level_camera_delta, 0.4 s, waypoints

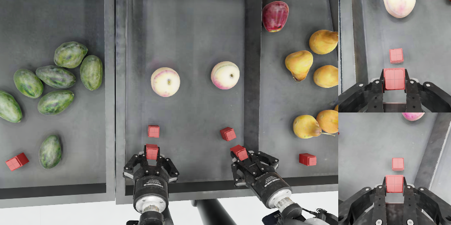R 305 592 -172, -18 89 43, 93 1 38, 32. L 46 585 -153, 8 88 47, 99 0 -16, 32. Camera 667, 16 98 -8, 99 -16 0

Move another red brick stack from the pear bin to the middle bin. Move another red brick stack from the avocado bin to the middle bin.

R487544502497499498487 L517549497496499501487
